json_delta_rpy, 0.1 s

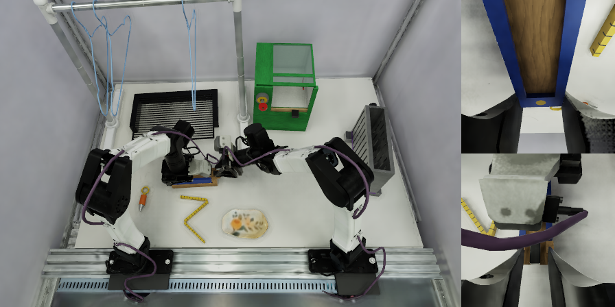R 284 71 78, -5 93 -36, 100 5 0, 26. L 275 233 43, -1 2 -100, -100 -2 1, 44. Camera -174 -13 980, 50 4 -87, 0 -100 -4

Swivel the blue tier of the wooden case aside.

{"right": {"position": {"x": 0.4, "y": 0.3, "z": 0.1}}, "left": {"grip": 0.00}}
